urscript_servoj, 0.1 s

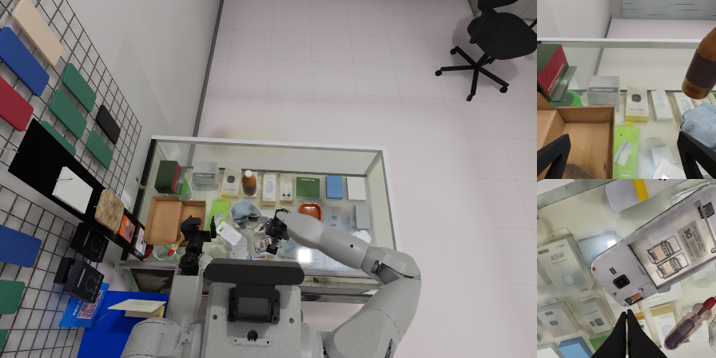R joints -44 -41 78 106 40 8 81, 429 -65 43, 0 1 -100, 29 96 1, 1. L joints -30 4 3 -126 5 26 0, 449 250 147, 93 0 -36, 1 -100 1, 89. Camera 57 -16 1336, 44 0 -90, 5 -100 2
servoj([-0.7614, -0.7096, 1.3636, 1.8492, 0.6981, 0.1416, 1.4073]) # right
rq_move(251) # right
servoj([-0.5263, 0.0670, 0.0486, -2.1937, 0.0870, 0.4604, 0.0066]) # left
rq_move(3) # left

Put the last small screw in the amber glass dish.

servoj([-0.7677, -0.7104, 1.3606, 1.8511, 0.6965, 0.1295, 1.4190]) # right
rq_move(255) # right
